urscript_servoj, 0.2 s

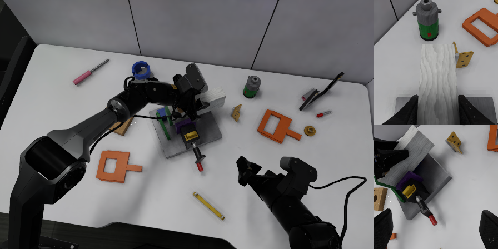R joints 23 63 -35 13 19 29, 283 -178 220, 67 35 -65, -10 -83 -55, 81. L joints -27 129 -102 -42 33 62, 490 -27 128, 37 -60 -71, -85 -52 -1, 35. Camera 101 -46 870, 38 6 -92, 16 -99 0
servoj([0.4087, 1.0925, -0.6091, 0.2325, 0.3249, 0.5076]) # right
rq_move(47) # right
servoj([-0.4795, 2.2476, -1.7862, -0.7296, 0.5770, 1.0815]) # left
rq_move(166) # left

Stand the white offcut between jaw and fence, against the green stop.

rq_move(48) # right
servoj([-0.4781, 2.2774, -1.7779, -0.7491, 0.5609, 1.1060]) # left
rq_move(255) # left
